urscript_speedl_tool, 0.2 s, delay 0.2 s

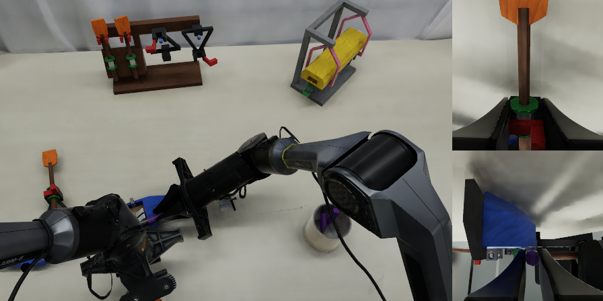R -110 665 261, -81 51 -30, 34 0 -94, 12. L -142 672 175, -2 100 8, -93 0 -36, 27. Camera 713, 1 85 52, 100 -2 0

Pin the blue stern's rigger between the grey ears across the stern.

speedl(in_tool([-0.012, -0.002, 0.014, 0.00, 0.00, 0.00]), a=5) # right
rq_move(255) # right
speedl(in_tool([0.002, 0.000, 0.001, 0.00, 0.00, 0.00]), a=5) # left
rq_move(214) # left
